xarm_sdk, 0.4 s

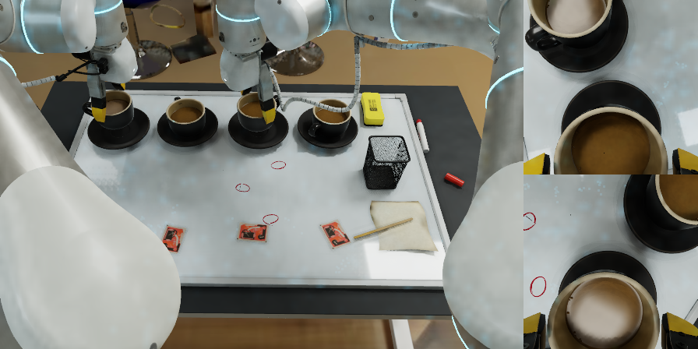R 889 19 98, 0 0 -100, 86 50 0, 97. L 904 375 100, -1 1 -100, -95 31 1, 98. Camera 68 42 831, 64 -3 -77, -3 -100 1
right.set_servo_cartesian([888.6, 19.4, 98.3, -179.8, -0.1, 120.3])
right.set_gripper_position(614)
left.set_servo_cartesian([903.9, 374.9, 100.1, 179.6, 0.2, -108.4])
left.set_gripper_position(618)

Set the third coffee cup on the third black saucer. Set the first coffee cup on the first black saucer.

right.set_servo_cartesian([896.3, 18.5, 93.0, -180.0, 0.1, 119.7])
right.set_gripper_position(352)
left.set_servo_cartesian([903.6, 374.3, 94.9, 179.6, 0.2, -108.3])
left.set_gripper_position(359)
